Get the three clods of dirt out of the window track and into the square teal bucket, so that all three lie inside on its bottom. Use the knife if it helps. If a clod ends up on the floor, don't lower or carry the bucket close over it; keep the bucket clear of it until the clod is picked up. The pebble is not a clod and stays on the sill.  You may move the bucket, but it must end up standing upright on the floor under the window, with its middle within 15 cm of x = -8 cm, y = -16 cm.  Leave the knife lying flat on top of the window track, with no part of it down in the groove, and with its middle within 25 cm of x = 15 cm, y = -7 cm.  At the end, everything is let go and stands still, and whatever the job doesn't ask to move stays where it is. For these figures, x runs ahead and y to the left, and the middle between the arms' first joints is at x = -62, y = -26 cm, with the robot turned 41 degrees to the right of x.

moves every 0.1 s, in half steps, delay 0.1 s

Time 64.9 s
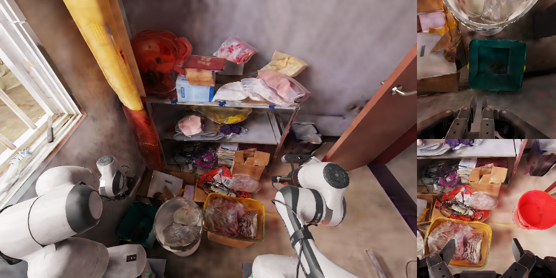C547 R595680356502589546600499498089e578631206 L387744365495600500480499402014e417603278

L509320506510496510500
L507322506510496510500
L505324505510494512500
L503326505508494512500
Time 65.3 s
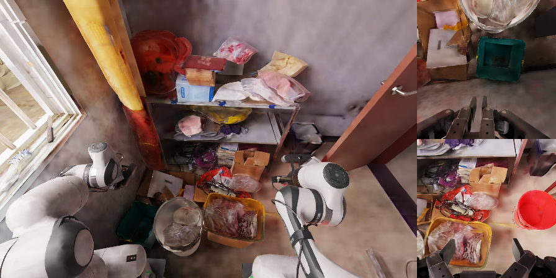C547 R595680356502589546600499498089e578631206 L387718368491599505484504401014e421603259

L500328508508496512500
L498328510508496512500
L488332516508496512500
L483334521508496510500
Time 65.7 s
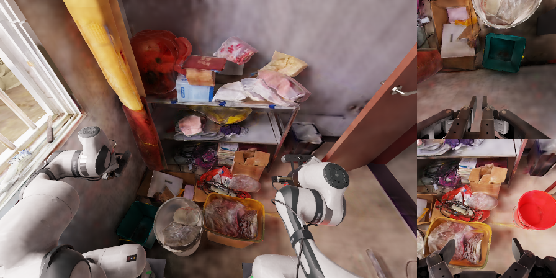C547 R595680356502589546600499498089e578631206 L386693369485598510488508401014e424605248

L471338528507496506500
L464342533508496502500
L452348541509496498494
L443352547507498495493
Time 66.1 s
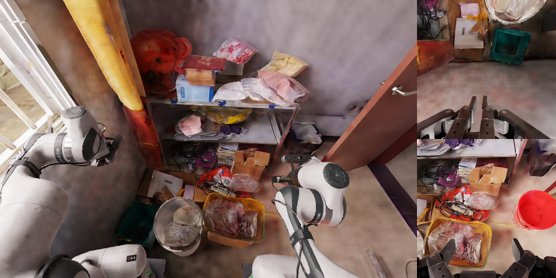C547 R595680356502589546600499498089e578631206 L381669373483597516492515401013e424606247

L439358554506498491492
L439360562506502491500
L442360569506504489500
L441360571506504489500
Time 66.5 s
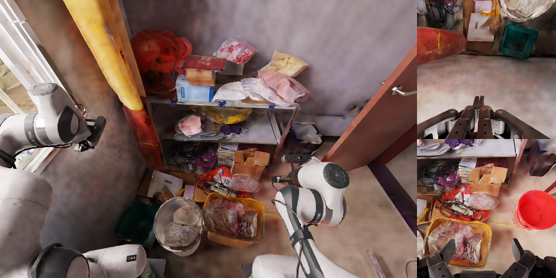C547 R595680356502589546600499498089e578631206 L371647378484596521498521402005e422604253

L434366578508506490495
L426374584511506488495
L421412587515510487500
L419446587520514486500
